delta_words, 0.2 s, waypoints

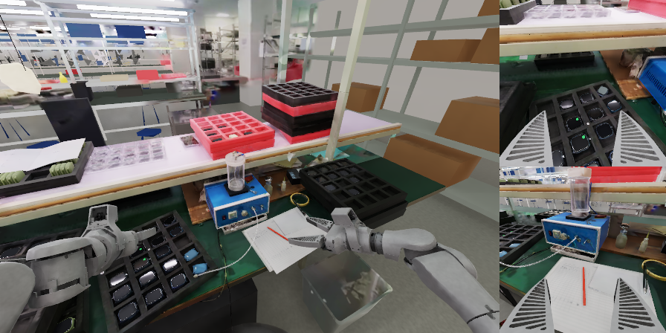R 185 569 516, -67 46 59, 66 0 75, 119. L -367 507 435, -22 64 73, 96 0 30, 119. Base. Camera 671, 0 51 86, 100 0 0

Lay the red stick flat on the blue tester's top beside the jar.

R right 0 tipaway 0 L left 1 tipaway 0 B501500500
